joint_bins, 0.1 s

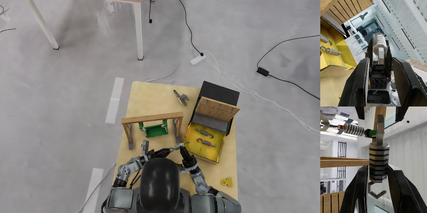R joints -12 -46 57 -13 -68 37 -52, 233 -81 155, 72 54 44, -53 1 85, 20. L joints -5 20 -10 -19 -72 40 -35, 212 -22 142, 38 -89 26, -54 1 84, 27. Camera 9 22 1073, 42 1 -91, 7 -100 2

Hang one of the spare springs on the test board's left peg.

128 128 128 128 128 128 128 0 127 127 127 128 128 128 130 80
